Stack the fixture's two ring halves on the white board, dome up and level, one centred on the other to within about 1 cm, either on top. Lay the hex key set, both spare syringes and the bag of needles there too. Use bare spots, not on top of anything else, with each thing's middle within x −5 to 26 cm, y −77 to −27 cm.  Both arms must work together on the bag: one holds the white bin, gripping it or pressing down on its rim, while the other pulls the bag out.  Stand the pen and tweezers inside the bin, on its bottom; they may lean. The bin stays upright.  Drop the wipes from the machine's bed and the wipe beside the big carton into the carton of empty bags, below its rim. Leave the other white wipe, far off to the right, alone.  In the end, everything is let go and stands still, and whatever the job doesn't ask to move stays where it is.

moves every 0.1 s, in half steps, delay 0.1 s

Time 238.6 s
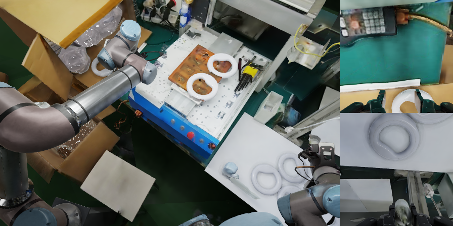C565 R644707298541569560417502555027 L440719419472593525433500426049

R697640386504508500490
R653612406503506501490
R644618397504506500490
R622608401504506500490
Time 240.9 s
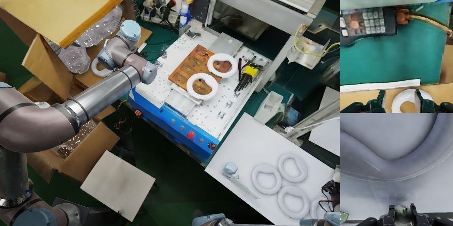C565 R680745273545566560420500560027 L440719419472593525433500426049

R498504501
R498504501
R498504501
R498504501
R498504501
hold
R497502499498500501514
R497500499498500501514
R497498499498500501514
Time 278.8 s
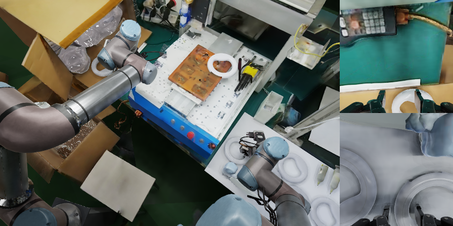C565 R590747303508599511420500560043 L440719419472593525433500426049

R493390558
R488376585497500499500
R485372606
R480372619
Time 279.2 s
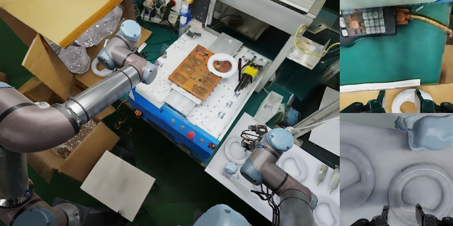C565 R590737308508599511420500560045 L440719419472593525433500426049

R478372626496500500500
R477372629
R477376629
R476376632
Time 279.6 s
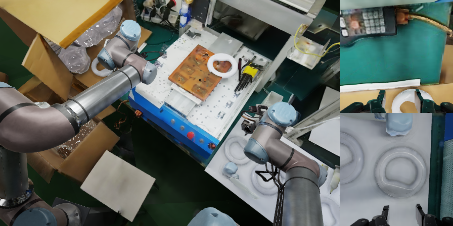C565 R587722323508599509420501560045 L440719419472593525433500426049

R476376632496502500500
R476376632
R476376630
R476376630
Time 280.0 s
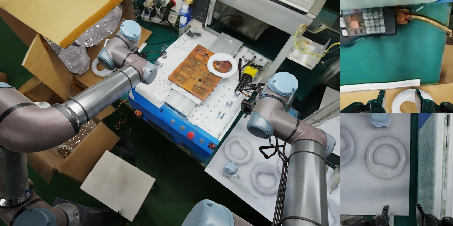C565 R585707339508599508420502560045 L440719419472593525433500426049

R483406598
R489434567
R493462538
R498480519
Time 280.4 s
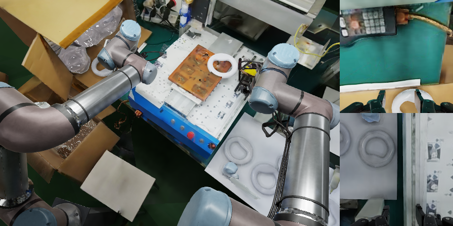C565 R582695351508599507421502561045 L440719419472593525433500426049

R498490510
R500494504
R501496502
hold
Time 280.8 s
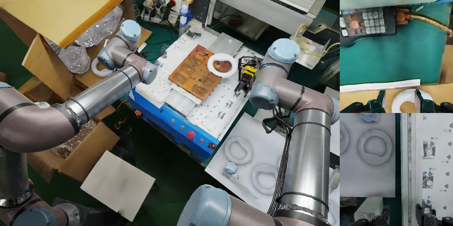C565 R582694353508599507421502561045 L440719419472593525433500426049

hold
R498496510
R493488538
R483480578
R470470622503498501500
R455464652504498500500
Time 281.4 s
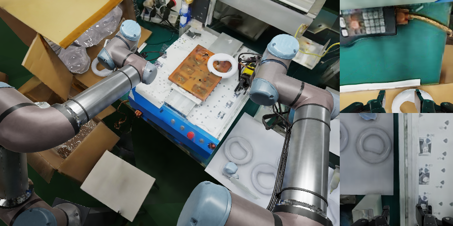C565 R581692357508599507421502561045 L440719419472593525433500426049

R441462670506498499500
R429466668506498499500
R428474651506498499500
R438482616
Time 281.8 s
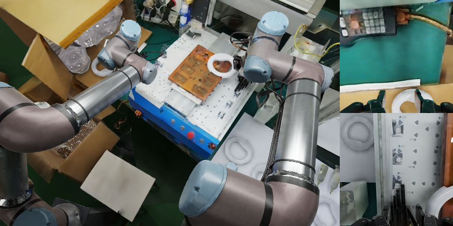C565 R575688377508599509420501560045 L440719419472593525433500426049

R458490576
R474494545
R486498522
R493500510
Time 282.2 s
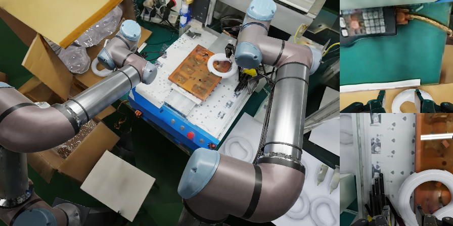C565 R569686388508599511420500560045 L440719419472593525433500426049

R495500504
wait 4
R500508500
R500514500
R500520500
R499524498
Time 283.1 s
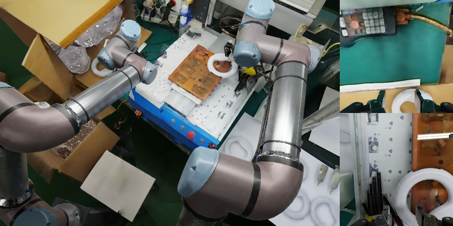C565 R569686389508599511420500560045 L440719419472593525433500426049

R499524498
R498522496
R498520496
R499516498
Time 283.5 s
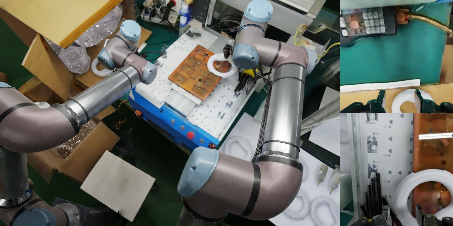C565 R569689389508599511420500560045 L440719419472593525433500426049

R499514498
R499512498
R499510498
R499510498
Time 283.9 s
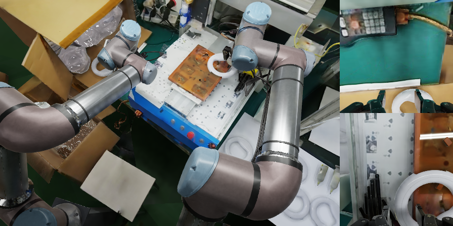C565 R569691389508599511420500560045 L440719419472593525433500426049

R499508498
R499506498
R501506497
R501506497
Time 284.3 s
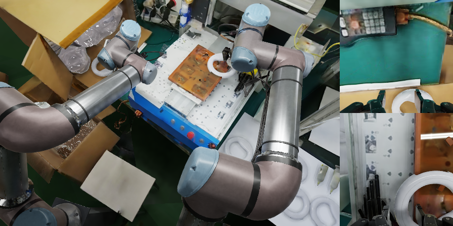C565 R569692388508599511420500560045 L440719419472593525433500426049

R501506497
R501506497
R501506497
R501506497
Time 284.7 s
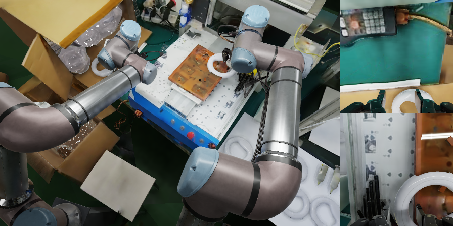C565 R568693388508599510420500560045 L440719419472593525433500426049

R499506498
R499504498
hold
hold
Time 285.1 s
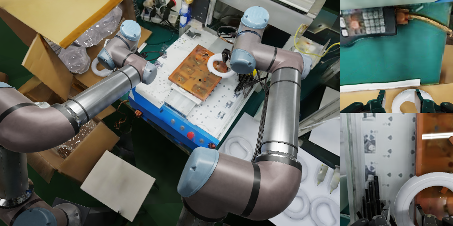C565 R568694388508599510420500560045 L440719419472593525433500426049

hold
hold
hold
hold
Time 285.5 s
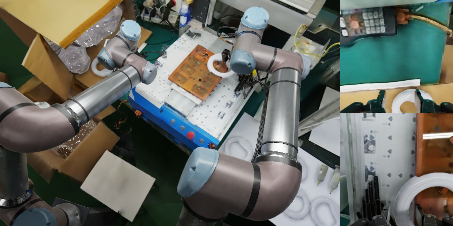C565 R568694388508599511420500560045 L440719419472593525433500426049

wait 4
R500500500500500500460
R500500500500500500460
R500500500500500500460
hold
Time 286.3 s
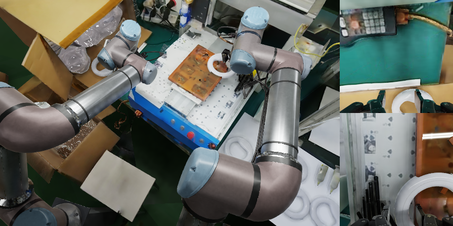C565 R568694388508599511420500560039 L440719419472593525433500426049

R500500500500500500467
R500500500500500500477
R500500500500500500477
R500500500500500500477
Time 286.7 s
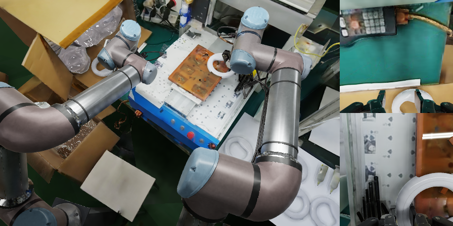C565 R568694388508599511420500560024 L440719419472593525433500426049

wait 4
R500470500
R500440500
R500440500
R500450500
R500468500
R500484500
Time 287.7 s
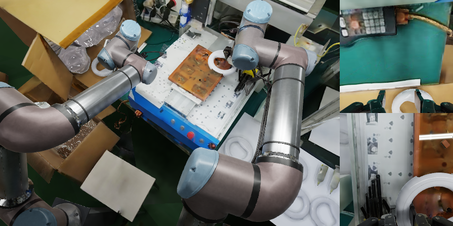C565 R568688388508599511420500560024 L440719419472593525433500426049

R501490502
R501494502
R501496502
hold
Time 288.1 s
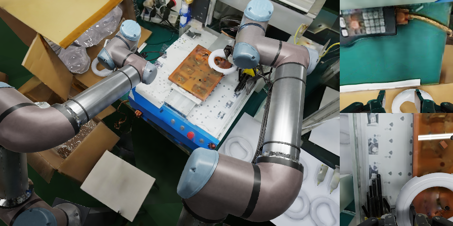C565 R568687388508599511420500560024 L440719419472593525433500426049

hold
R506500495
R520502480
R537504457
R558506425501500497490
R576512393
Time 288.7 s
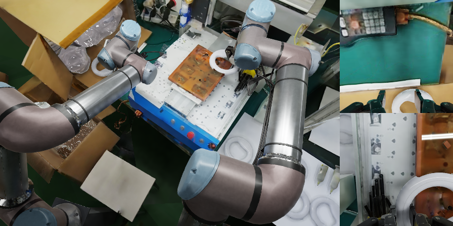C565 R570687386508599511420500560024 L440719419472593525433500426049

R591518362500500496490
R597526331499498494490
R596536305499498494490
R587544287499498492490
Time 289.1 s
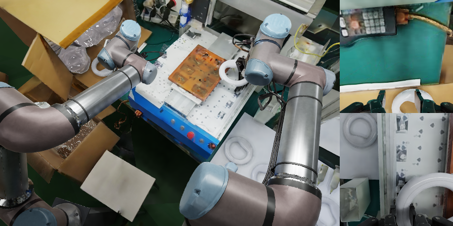C565 R581688371510599511420501559024 L440719419472593525433500426049

R575554273497498493490
R559562269497500493490
R543566272497500493490
R528568285498500495490
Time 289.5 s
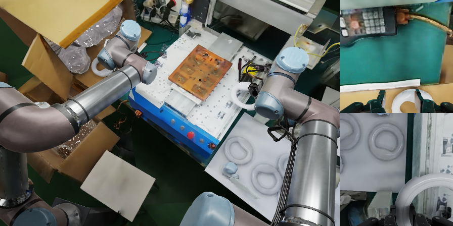C565 R590694345513599510419504559024 L440719419472593525433500426049

R514564309
R505558342498498496490
R499544382
R498530424
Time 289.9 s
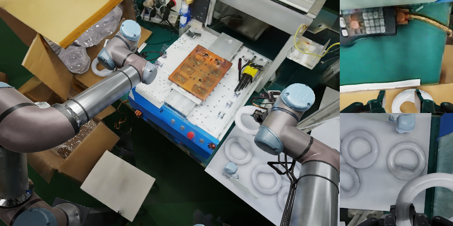C565 R593701322515598510419507559024 L440719419472593525433500426049

R497520455
R498512477
R499506487
R499504494
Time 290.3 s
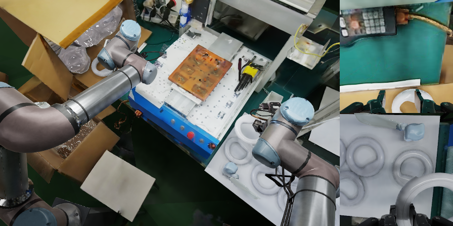C565 R593704315516598509419507558024 L440719419472593525433500426049

R500502496
R500502496
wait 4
R501522497
R504572489499502503490
R506636475501502506490
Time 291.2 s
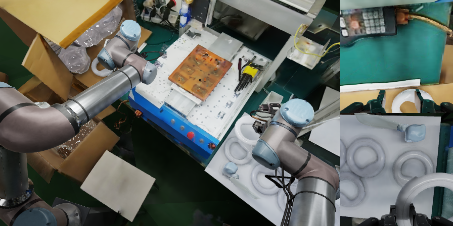C565 R593705314516598509419507558024 L440719419472593525433500426049

R501696458502502510490
R492728440504502514490
R482724431504502514490
R477684436503502512490
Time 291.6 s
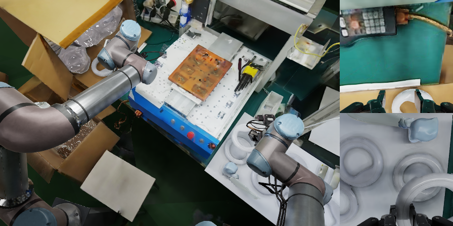C565 R593725310513599510419504559024 L440719419472593525433500426049

R480624452501502508490
R486574469
R491540484
R495520494
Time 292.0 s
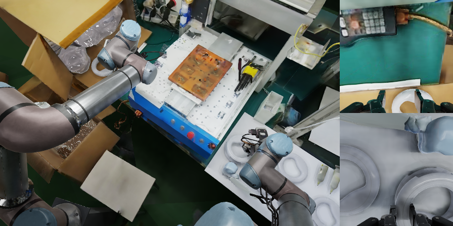C565 R591742303509599511420501560024 L440719419472593525433500426049

R497510497
R497506499
hold
hold
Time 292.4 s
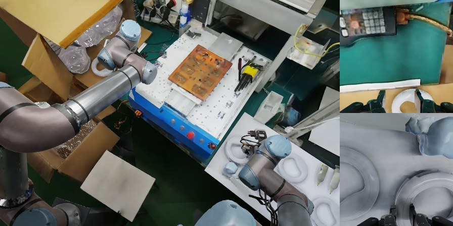C565 R591744303509599511420500560023 L440719419472593525433500426049

hold
R500500500501500502521
R500498500500500500521
R500498500500500500521
R500496500500500500521
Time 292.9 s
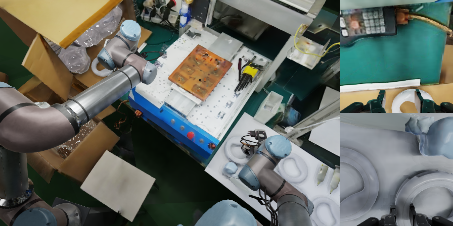C565 R591744303508599511420500560025 L440719419472593525433500426049

R501458513504500498518
R501422526505500496500
R501396559513500490500
R500384588519500485500
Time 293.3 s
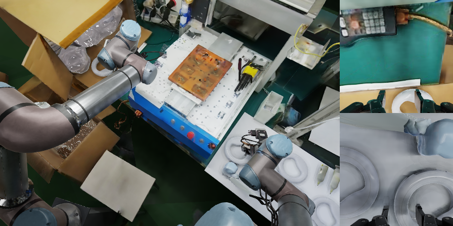C565 R591741304509599512420500560044 L440719419472593525433500426049

R500384610524502480539
R500386625527502477539
R501386633529502476539
R500386636529502476539
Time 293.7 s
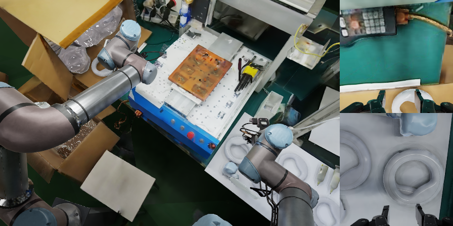C565 R591727316516597520420501560050 L440719419472593525433500426049

R499386639529502476527
R499388639529502476513
R499388639530502475500
R499388639530500475500
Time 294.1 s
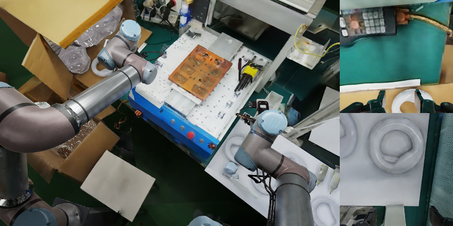C565 R591714332526592531421501561083 L440719419472593525433500426049

R499388639530500475500
R498388640530500475500
R498414606522500481500
R498440573517502488500
